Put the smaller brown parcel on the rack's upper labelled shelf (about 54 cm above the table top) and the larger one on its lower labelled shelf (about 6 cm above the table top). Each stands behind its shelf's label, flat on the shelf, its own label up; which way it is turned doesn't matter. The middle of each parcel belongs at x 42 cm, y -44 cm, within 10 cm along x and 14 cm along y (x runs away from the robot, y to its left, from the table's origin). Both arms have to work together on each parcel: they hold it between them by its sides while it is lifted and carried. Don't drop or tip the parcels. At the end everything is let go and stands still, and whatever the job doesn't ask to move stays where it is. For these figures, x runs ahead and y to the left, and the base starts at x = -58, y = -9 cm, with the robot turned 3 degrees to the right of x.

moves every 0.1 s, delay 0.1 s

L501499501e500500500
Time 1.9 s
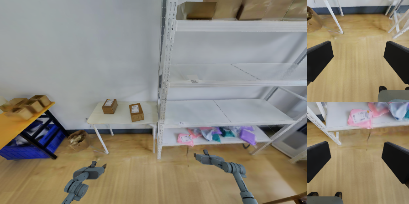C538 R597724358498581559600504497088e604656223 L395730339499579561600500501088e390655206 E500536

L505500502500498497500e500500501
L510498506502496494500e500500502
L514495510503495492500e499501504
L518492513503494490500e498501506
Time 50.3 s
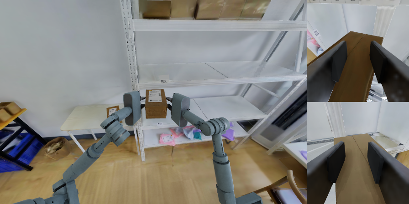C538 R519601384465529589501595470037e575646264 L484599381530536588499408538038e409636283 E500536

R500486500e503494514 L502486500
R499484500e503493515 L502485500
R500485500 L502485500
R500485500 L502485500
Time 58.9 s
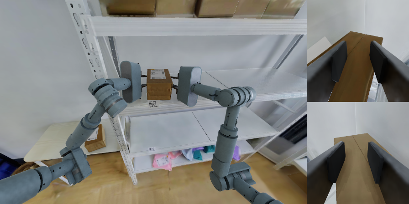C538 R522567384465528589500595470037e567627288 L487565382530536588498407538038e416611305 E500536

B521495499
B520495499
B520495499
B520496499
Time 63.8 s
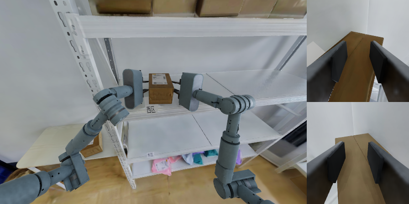C538 R525573384464527589499596471037e571633283 L488572381531535588499407538038e413616302 E500536

R507500500 L494500500
R506500500 L494500500
R505500500 L495500500
R504500500 L496500500
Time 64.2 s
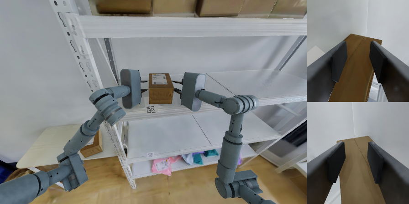C538 R527572384463527589500596471037e572633283 L486572381532535588499407537038e412616302 E500536

R505495499 L496495498
R506490497e494494505 L496490496
R506488496e493493506 L496487496
R503491497 L498492498
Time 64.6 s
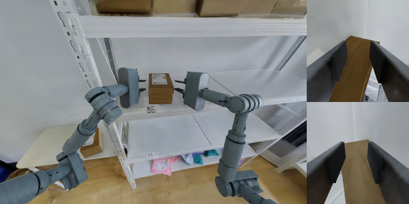C538 R530571383464528589500595470037e572632284 L484570380531536588499407538038e411615303 E500536

R501497499 L500497499
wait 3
B498499500
B493498500
B488498500
B483497500
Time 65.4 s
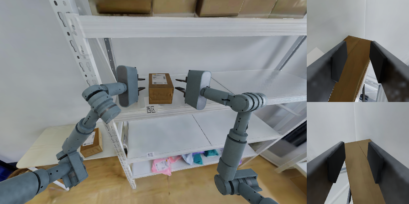C538 R531570382464528589500595470037e572631285 L484568379531535588499407538038e411614303 E500536

B481497500
B480497500
B479497500
B479497500
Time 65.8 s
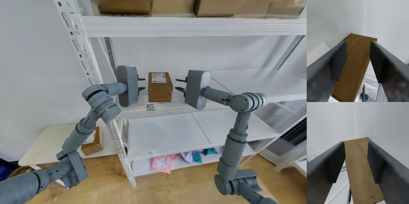C538 R531570382464528589500595470037e572631285 L484568379531535588499407538038e411614303 E500536

B479497500
B479497500
B479497500
B479497500
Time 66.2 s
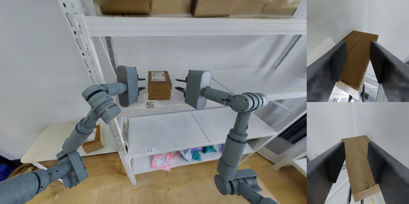C538 R531570382464528589500595470037e572631285 L484568379531535588499407538038e411614303 E500536

B479497500
B479497500
B479498500
B480498500
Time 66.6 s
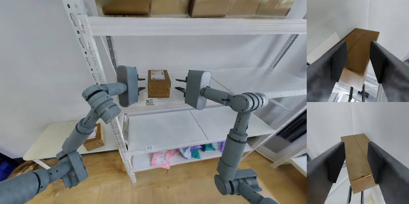C538 R531570382464528589500595470037e572631285 L484568379531535588499407538038e411614303 E500536

B480498500
B480498500
B479498500
B479498500
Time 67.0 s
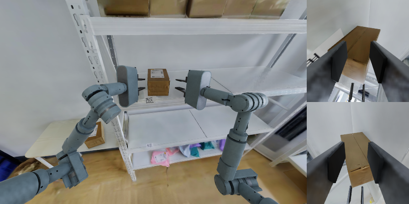C538 R531570382464528589500595470037e572631285 L484568379531535588499407538038e411614303 E500536

B479498500
B479500500
B480502500
B480503500
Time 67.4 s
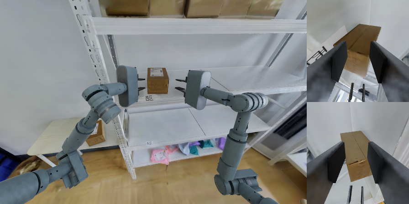C538 R531570382464528589500595470037e572631285 L484568379531535588499407538038e411614303 E500536

B480505500
B480505500
B480506500
B480506500
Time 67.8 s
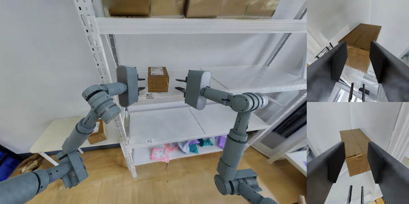C538 R531570382464528589500595470037e572631285 L484568379531535588499407538038e411614303 E500536

B480506500
B480506500
B480506500
B480506500
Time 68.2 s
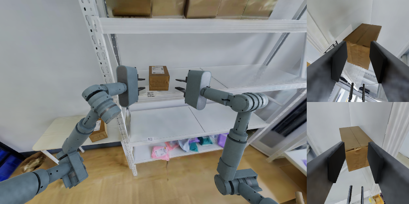C538 R531570382464528589500595470037e572631285 L484568379531535588499407538038e411614303 E500536

B480506500
B481506500
B481506500
B481506500
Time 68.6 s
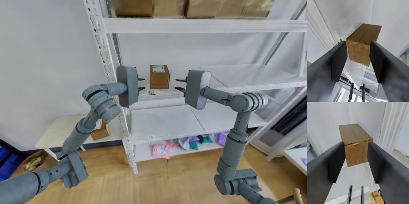C538 R531570382464528589500595470037e572631285 L484568379531535588499407538038e411614303 E500536

B480506500
B480506500
B480506500
B480506500
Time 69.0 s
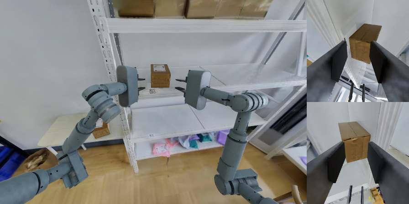C538 R531570382464528589500595470037e572631285 L484568379531535588499407538038e411614303 E500536

B480505500
B480505500
B480505500
B480506500
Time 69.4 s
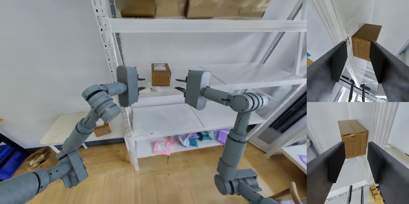C538 R531570382464528589500595470037e572631285 L484568379531535588499407538038e411614303 E500536

B480506500
B480506500
B480506500
B480506500
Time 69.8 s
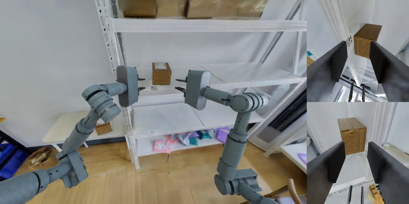C538 R531570382464528589500595470037e572631285 L484568379531535588499407538038e411614303 E500536

B481506500
B481506500
B485505500
B490503499
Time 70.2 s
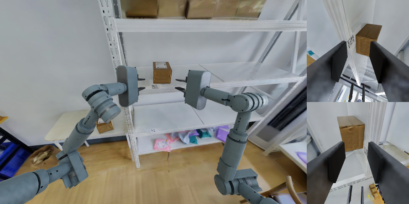C538 R531570382464528589500595470037e572631285 L484568379531535588499407538038e412614304 E500536

B494502500
hold
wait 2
L499505502e500503498
L497520508498499499500e497515490
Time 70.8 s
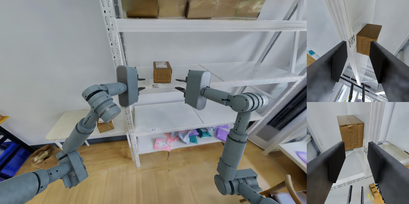C538 R531570382464528589500595470037e572631285 L484569379531535588499407538038e411616302 E500536

L495542514497499498500e494529479
L493563516496499498500e490542466
L488583515495498498500e488550454
L485598510495498499500e486553442
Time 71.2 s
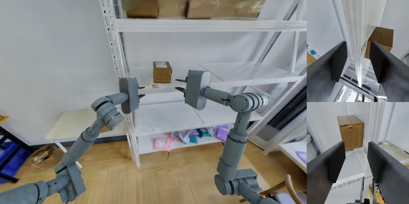C538 R531570382464528589500595470037e572631285 L482588385532537587495409541038e409628292 E500536

L483611500495498500500e484552432
L482620487494499501500e484548424
L481623474494500503500e484540419
L482618463494501503500e485531418
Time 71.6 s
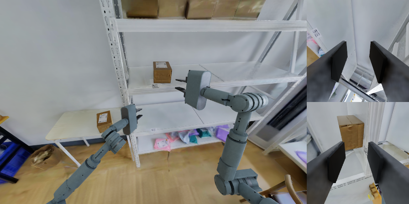C538 R531570382464528589500595470037e572631285 L475633384530542585495411546038e402648263 E500536

L484610453494502504500e486522421
L486597449495503504500e487514427
L490578450496504503500e489507439
L492556459496503503500e492503456
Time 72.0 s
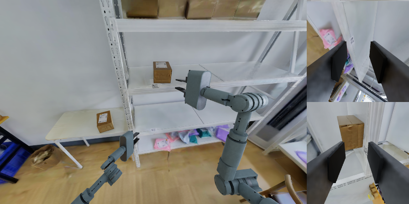C538 R531570382464528589500595470037e572631285 L469675366531549581501414551038e397657233 E500536

L495534474497502502500e495501473
L498513489e498500490
L500503498
hold
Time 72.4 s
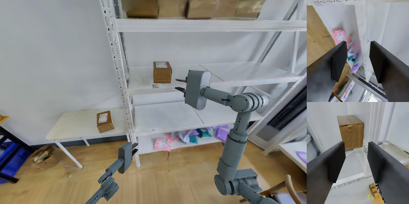C538 R531570382464528589500595470037e572631285 L468688357532552579504416554038e395658222 E500536

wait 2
R498500500e499500500
R492501500501498499500e499502498
R485502501503495498500e500504495
R479504500504493498500e500507491
R473506499505491498500e499510488
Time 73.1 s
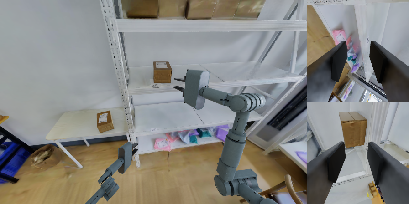C538 R527569383460525588503597474037e571632284 L468688357532552579504416554038e395658222 E500536

R466508498507490498500e499512485
R463509497508489499500e499513483
R461511494508488500500e499514481
R460511492508488501500e499514479
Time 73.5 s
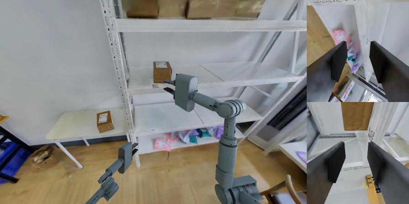C538 R512571382447516583508599487037e571637278 L468688357532552579504416554038e395658222 E500536

R460512490508489502500e498514477
R463511490509490505500e498515474
R466513489509491507500e499516471
R473514490508495508500e499515471
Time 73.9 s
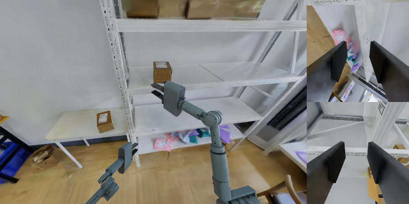C538 R495574377433501575504600503037e570643267 L468688357532552579504416554038e395658222 E500536

R478517492506497509500e498514470
R485520495505500509500e498513469
R494525498503503510500e498512467
R501531501501506510500e498511465
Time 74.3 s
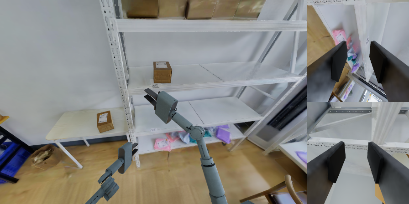C538 R487581375433483572490599514037e570649254 L468688357532552579504416554038e395658222 E500536

R508539504499509509500e498510465
R513548505496512508500e499508465
R518558506493514507500e499507465
R523564504492515504500e499505466
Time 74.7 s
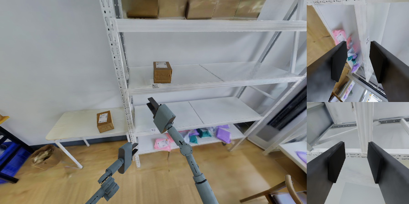C538 R493597377448476582480597515037e569653240 L468688357532552579504416554038e395658222 E500536

R525574501489516502500e499504466
R527579497486516500500e497502467
R527582490486515498500e497501468
R527584484485515496500e499500471
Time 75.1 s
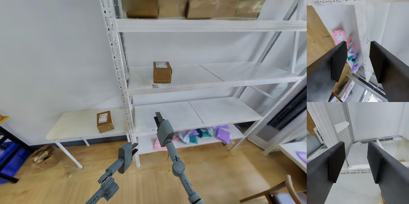C538 R505629377471490595480598504037e569655226 L468688357532552579504416554038e395658222 E500536

R527582480484514494500e499499474
R523577475484512494500e499499476
R521571472485510494500e499498478
R519563472486508494500e499498481
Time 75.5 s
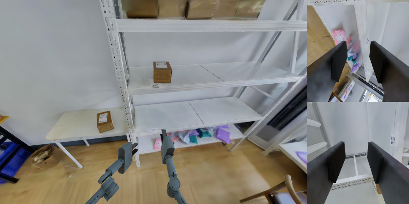C538 R517664369492515599488598484037e569654215 L468688357532552579504416554038e395658222 E500536

R515553473488506495500e500498484
R512541476491505495500e500498488
R508529482493503496500e500499491
R504517489496502498500e500499495
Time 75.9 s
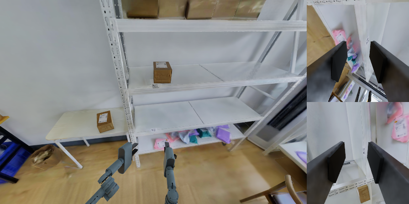C538 R524685358503531595493595469037e569654209 L468688357532552579504416554038e395658222 E500536

R501505496e500500498
hold
hold
hold
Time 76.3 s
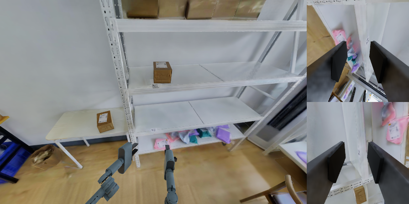C538 R525688356504533594494594467037e568654208 L468688357532552579504416554038e395658222 E500536

hold
B501504505
B505507511
B509510516
B512513518
B515514520
B515514521
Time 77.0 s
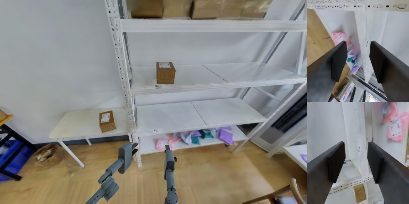C538 R525688356504533594494594467037e568654208 L468688357532552579504416554038e395658222 E500536

B516514521
B516513521
B516513521
B516513521
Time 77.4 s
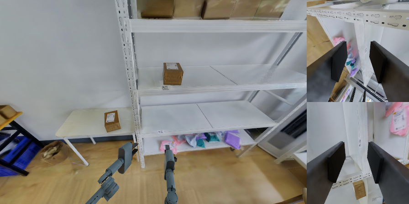C538 R525688356504533594494594467037e568654208 L468688357532552579504416554038e395658222 E500536

B516514521
B516514521
B516514521
B516514521
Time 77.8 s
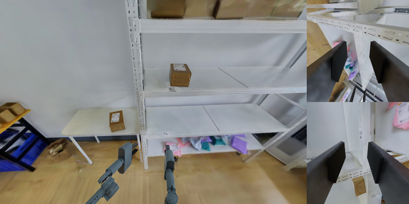C538 R525688356504533594494594467037e568654208 L468688357532552579504416554038e395658222 E500536

B516513521
B517513521
B517513522
B517513521
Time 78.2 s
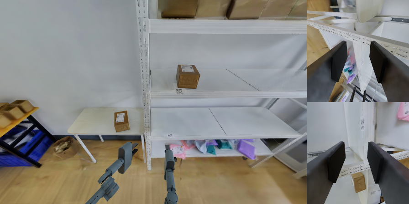C538 R525688356504533594494594467037e568654208 L468688357532552579504416554038e395658222 E500536

B516513521
B516512520
B516512520
B516512520
